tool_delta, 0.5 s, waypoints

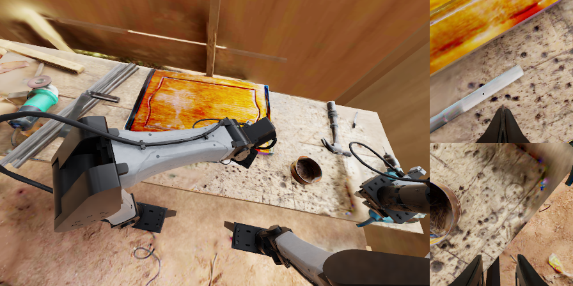R 492 424 42, 26 96 11, 49 -3 -87, 27. L 140 493 192, 31 93 21, 81 -14 -58, 2. Camera 601, 8 90 44, 100 -9 0

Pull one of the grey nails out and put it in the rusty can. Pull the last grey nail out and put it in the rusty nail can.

R493542486495505522501 L536569527490516523498
